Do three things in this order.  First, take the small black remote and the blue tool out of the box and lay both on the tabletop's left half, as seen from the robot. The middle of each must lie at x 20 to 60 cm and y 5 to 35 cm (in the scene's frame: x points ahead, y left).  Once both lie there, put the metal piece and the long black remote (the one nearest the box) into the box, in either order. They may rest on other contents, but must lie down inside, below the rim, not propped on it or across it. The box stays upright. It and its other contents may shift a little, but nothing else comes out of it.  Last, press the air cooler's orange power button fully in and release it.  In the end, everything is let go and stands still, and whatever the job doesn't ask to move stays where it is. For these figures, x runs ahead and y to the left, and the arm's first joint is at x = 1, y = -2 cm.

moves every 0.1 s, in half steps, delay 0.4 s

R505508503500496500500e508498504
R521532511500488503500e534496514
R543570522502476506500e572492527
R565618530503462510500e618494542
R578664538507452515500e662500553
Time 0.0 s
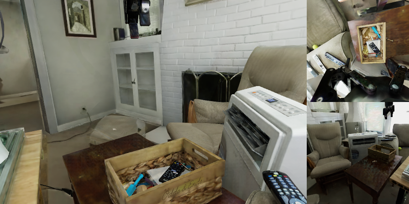C514 R488487366506598482465519592088e374390345

R581704541509444518500e695516560
R576732542513440520500e718536557
R565746540516440518500e726560550
R550748537518442516500e719580538
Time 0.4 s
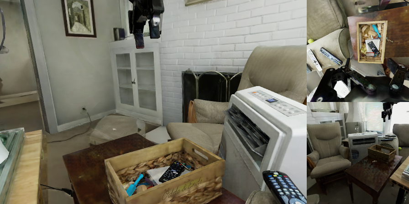C514 R493496369506598484454518587088e383389347

R533736532518448514500e702594526
R518710529519454511500e672598514
R510668525518464506500e635590506
R508614519514476504500e591568499
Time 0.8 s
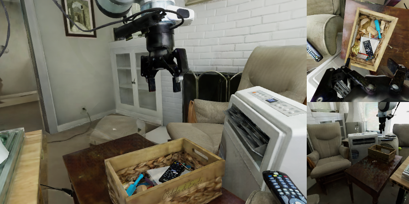C514 R501529374502600490429508570088e410393355

R511560514510486503500e550540496
R513520510507492499500
R513498507504496499500
R509492505
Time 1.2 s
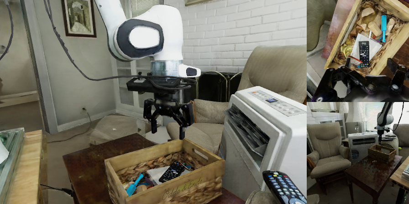C514 R502561377497600498415499553088e434405358

R505494503
R504494502
R503496500
R502496499
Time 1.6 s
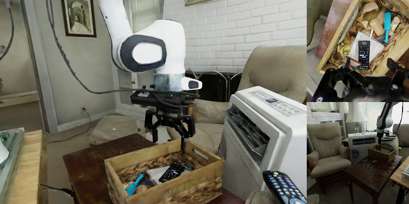C514 R503566379497600500413497550088e440410358

hold
hold
hold
hold
